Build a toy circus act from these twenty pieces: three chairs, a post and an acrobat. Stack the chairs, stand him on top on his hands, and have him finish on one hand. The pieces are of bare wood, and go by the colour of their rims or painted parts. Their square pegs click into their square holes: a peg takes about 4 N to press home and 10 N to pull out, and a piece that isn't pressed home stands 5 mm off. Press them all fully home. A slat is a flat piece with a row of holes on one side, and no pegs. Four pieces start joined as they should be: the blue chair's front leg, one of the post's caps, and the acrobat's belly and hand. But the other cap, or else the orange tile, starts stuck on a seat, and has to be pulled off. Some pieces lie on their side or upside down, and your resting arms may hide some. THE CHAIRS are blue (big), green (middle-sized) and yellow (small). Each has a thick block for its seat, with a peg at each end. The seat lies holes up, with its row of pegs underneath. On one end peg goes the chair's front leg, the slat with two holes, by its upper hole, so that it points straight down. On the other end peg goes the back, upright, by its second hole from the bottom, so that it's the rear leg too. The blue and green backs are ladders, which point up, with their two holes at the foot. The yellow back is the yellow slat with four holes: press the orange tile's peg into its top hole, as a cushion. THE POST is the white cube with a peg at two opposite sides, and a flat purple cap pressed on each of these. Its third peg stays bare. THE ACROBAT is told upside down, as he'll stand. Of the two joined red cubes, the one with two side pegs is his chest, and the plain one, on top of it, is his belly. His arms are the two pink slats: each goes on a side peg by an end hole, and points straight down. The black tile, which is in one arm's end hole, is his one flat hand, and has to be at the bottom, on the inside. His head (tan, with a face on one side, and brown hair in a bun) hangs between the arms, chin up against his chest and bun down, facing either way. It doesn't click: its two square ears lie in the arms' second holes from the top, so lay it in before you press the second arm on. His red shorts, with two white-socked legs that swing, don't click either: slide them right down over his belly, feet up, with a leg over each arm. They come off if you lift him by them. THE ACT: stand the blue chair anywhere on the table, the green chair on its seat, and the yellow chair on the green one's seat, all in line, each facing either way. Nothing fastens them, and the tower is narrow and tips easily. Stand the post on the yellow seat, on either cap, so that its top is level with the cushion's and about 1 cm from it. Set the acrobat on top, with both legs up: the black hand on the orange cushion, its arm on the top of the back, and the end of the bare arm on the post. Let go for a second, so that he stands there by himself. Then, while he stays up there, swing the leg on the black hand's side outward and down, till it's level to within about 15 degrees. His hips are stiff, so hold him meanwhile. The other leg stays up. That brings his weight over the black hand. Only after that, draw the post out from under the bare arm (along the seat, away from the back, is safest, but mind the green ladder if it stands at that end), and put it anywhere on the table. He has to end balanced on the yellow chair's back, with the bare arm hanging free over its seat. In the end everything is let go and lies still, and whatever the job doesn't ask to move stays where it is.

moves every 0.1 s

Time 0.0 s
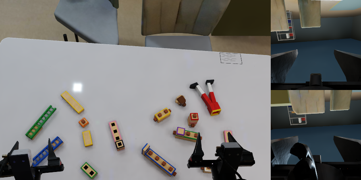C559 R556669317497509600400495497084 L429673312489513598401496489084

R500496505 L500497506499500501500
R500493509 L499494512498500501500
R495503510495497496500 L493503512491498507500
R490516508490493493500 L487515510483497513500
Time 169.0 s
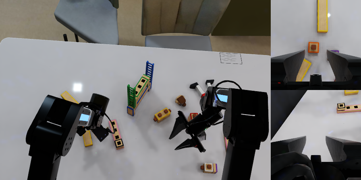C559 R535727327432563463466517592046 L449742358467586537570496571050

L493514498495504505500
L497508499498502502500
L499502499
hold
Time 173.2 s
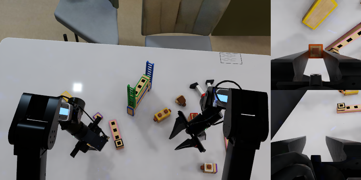C559 R535727327432563463466517592046 L466743329546587483552489585031

L524495464479488474490
L524495465480487474490
L523496466480486474490
L520501474484487478490
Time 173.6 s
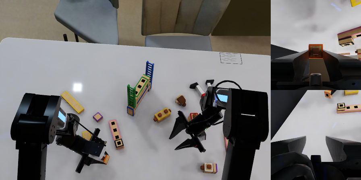C559 R535727327432563463466517592046 L475743316575562475534497594031

L516504481487488482490
L510507491493493489490
L505509498497497495490
L502504502
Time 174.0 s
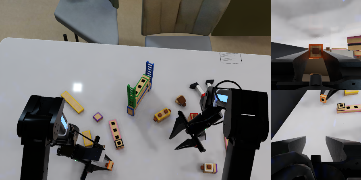C559 R535727327432563463466517592046 L478747313583550477527500596031

hold
L502497499
L502497499
L501497499
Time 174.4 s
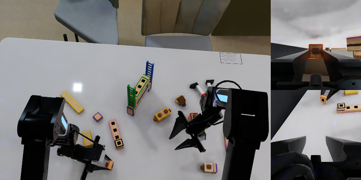C559 R535727327432563463466517592046 L478747313584550477526499596031

L501498499
L501498499
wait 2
L500503500
L500506501501500501490
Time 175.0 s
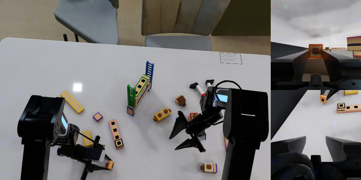C559 R535727327432563463466517592046 L478747313584550477526500597031

L500509500
L499510500
L499510500501501502490
L498510500
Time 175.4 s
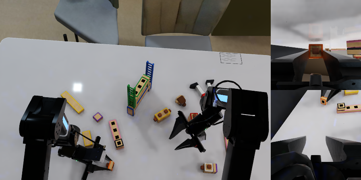C559 R535727327432563463466517592046 L478749313584550478526500597031

L498509500
L498506499
L498504500
L498504499
L498504500
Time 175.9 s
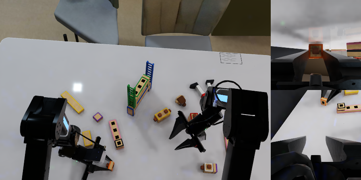C559 R535727327432563463466517592046 L478750313583550477526500596031

L498504500
L499503499
L499502499
hold
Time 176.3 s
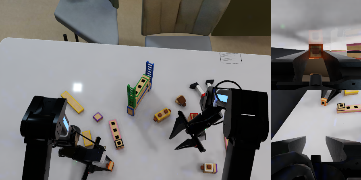C559 R535727327432563463466517592046 L478751313583551477527499596031

hold
L500501500500500500518
L500501500500500500518
L500501500500500500514
hold
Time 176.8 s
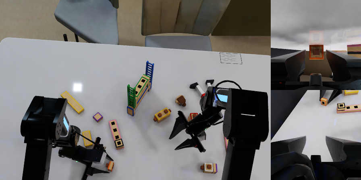C559 R535727327432563463466517592046 L478751313583551477527500596047

hold
hold
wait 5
R500501502500500499513 L496492501
R500501504500499498513 L493485502
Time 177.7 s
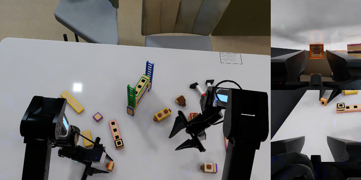C559 R535727328432563463466517593054 L477750313583551477527500596047

R500503510502496495507 L487480507494496507500
R498504512503494492500 L484479510487493514500
R497506513503493490500 L484485511481490520512
R499507514504494490500 L485491510479487522512
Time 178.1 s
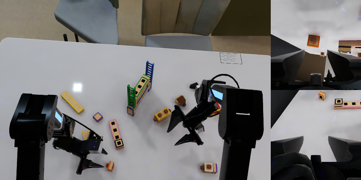C559 R535727333440570463462516591058 L472744317577559476518515597052

R500507516504494490500 L487495509479485523507
R500507517505494489500 L488496510481483523500
R499507516505494489500 L490497510483481523500
R499508516505495489500 L490498510484480523500
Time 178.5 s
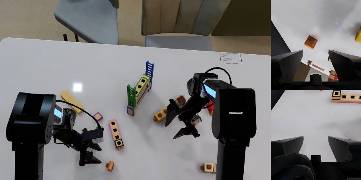C559 R534728339452580464457514589058 L468742320565572474491541591058

R500508517506495489500 L490498512486479522500
R500508518506495489500 L490498513487478522500
R500508519507495489500 L490498513489476522500
R500508519507496489500 L491498512490476521500
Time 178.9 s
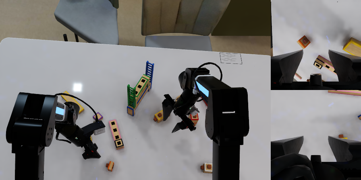C559 R533730346464588468453512587058 L464742324550583475456549575058

R500508520508496489500 L490498514493475521500
R500508520508496489500 L490497514494474521500
R500509520508497489500 L490497516496473520500
R500508520508497489500 L491497516498472519500
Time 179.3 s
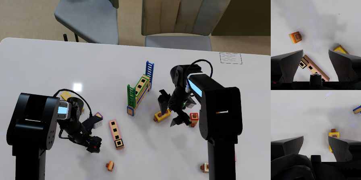C559 R532731352477594476450510586058 L461742327535591479424541550058

R500508521509497490500 L490497516500471518500
R500508522510497490500 L490497517501471517500
R500508523510498490500 L490499517502470517500
R500508523511499489500 L490499517504470516500
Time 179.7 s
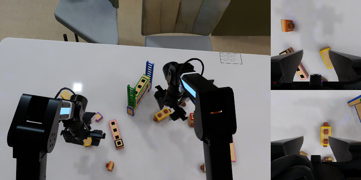C559 R532733359488598486448506585058 L457742331520597485404523518058

R500512523511499490500 L491499518506470515500
R500515523511499490500 L490500518507469515500
R501518517507499493500 L491504516507474512500
R501519511505500496500 L492507514507478510500
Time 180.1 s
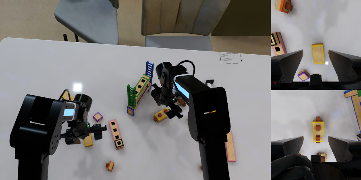C559 R531737366498600497447502585058 L454742335506600494402505483058

R502515506503500498500 L495510511506487506500
R502511505 L496513507504495503500
R502506505 L497508505502499502500
R502504504 L497503505502499502500
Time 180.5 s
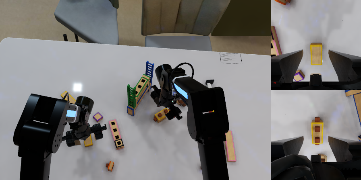C559 R531741366499600498447501585058 L454746336503600497404502473058

R502503504 L498500506502500502500
R502503504 L498500506502500502500
R502503504 L497500505502500502500
R501503503 L497500504502500502500
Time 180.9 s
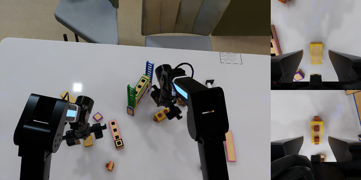C559 R531741367500600499447501585058 L453746337502600498404502473058

R501502501 L498500504
L499500502
hold
hold
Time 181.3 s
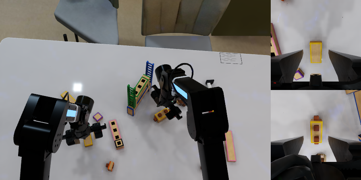C559 R531741367500600499447501585058 L453746337501600499404501473058

hold
hold
R500509500 L500508500
R500515500 L500515500
R500516500 L500515500
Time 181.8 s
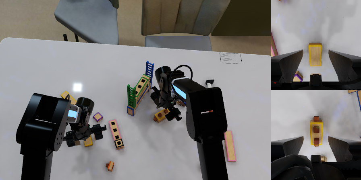C559 R531745367500600499447501585058 L453750337501600498404501473058

R500513500 L501511502
R500510501 L501507503
R500509501 L501506502
R499508501 L500506501
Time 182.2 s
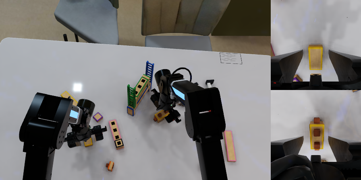C559 R531749367500600499447501585058 L453753337501600499404501473058

R499506501 L500504501
R500506501
R500506501
R500507501
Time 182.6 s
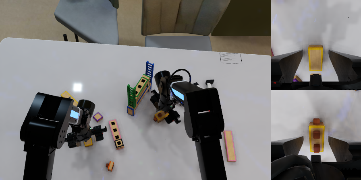C559 R531751367500600499447501585058 L453754337501600499404501473058

R499504500500499500460 L500500501500500500460
R499501500500499500460 L500500500500500500460
R500500500500500500460 L500500500500500500460
R500500500500500500469 L500500500500500500469
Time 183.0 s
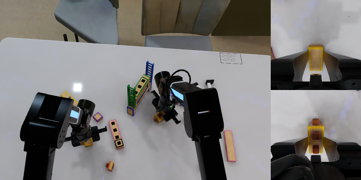C559 R531752367500600499447501585031 L453754337501600499404501473031

R499500500500500500469 L500500499500500500470
R499500500500500500469 L500500499500500500470
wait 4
R500494500 L500492500
R501488500 L500484500
R506474496499499501490 L506466496504506494490
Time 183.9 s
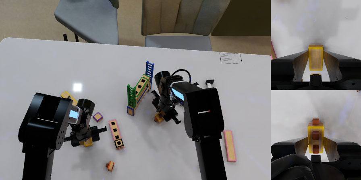C559 R532750366500600498447502585031 L453750336502600499403502474031

R511461494 L513452493507513488490
R508457486498498505490 L520452492511519484490
R501459477496497507490 L522457491514523482490
R489464470494496509490 L523463489516524482490
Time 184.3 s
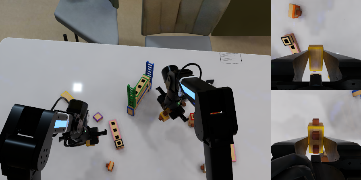C559 R535737362497600496445502584031 L458735332518598509402519493031

R480466468493496510490 L523464492518525482490
R472469469493496510490 L524464493520525484490
R469471470493496509490 L524463493521525484490
R465473471493497508490 L523463493521525485490
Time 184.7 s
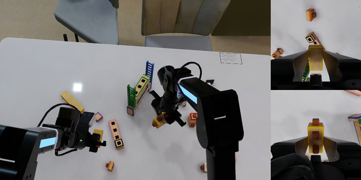C559 R525725349487598486439503579031 L467722326543587522412536532031

R464475472493498507490 L523463493522524486490
R462476473493498507490 L523464492524524487490
R462477474493499507490 L523463491524524487490
R461478475493499507490 L524463492525524488490
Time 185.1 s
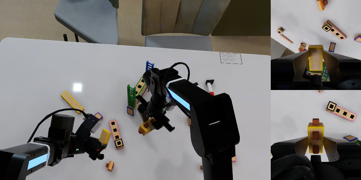C559 R511717339481596478436505576031 L474710322562573529431533564031

R460479475493499506490 L525464492526524488490
R465481479494500505490 L525471496523520490490
R470483483495500504490 L525476500519516491490
R481488489496501503490 L520486505512510494490
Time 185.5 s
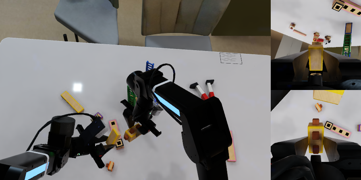C559 R499712332478593472433507574031 L482702321574559530449521584031

R487491492497501503490 L516493508506505496490
R494494494498501502490 L510496506503502498490
R497495496 L505494504503501498490
R498496498 L502494503
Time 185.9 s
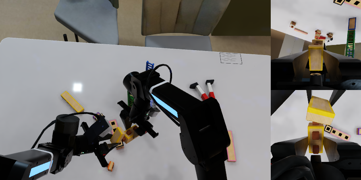C559 R497711331477593470433507574031 L485702323576558530451519585031

R498495499 L502495503
R498495498 L502496502
R499496498 L502495502
R500498499 L502496501
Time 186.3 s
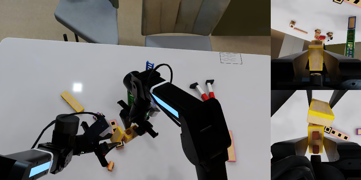C559 R497710331476592470434507574031 L485702323576557531452518586031

L502497501
L501497501
L501498500
hold
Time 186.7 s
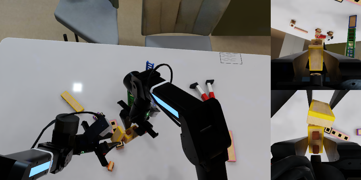C559 R497710330476592470434507574031 L485701323577556531452518586031

hold
L503502501499500502490
L505503503498499504490
L506506504498498504490
L504508504498498502490
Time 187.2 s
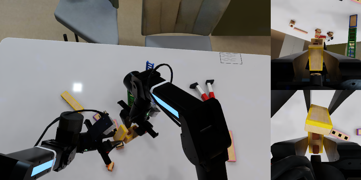C559 R497710330476592470434507575031 L488702324576558530452518586031

L503509501
L503507498
L503508496
L502509495
